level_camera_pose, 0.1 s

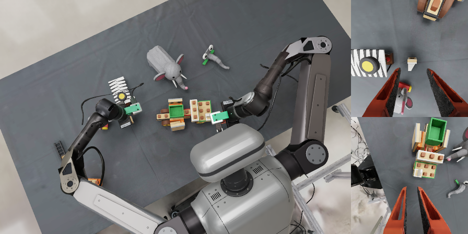R 186 1052 215, -33 94 -1, -23 -7 97, 21. L -219 1171 247, 15 98 9, 37 3 -93, 52. Camera 1281, 0 98 21, 100 0 0
R547763304467594499477493597021 L445793312515598509537503407052

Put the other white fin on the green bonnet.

L444795312515598508538502407051
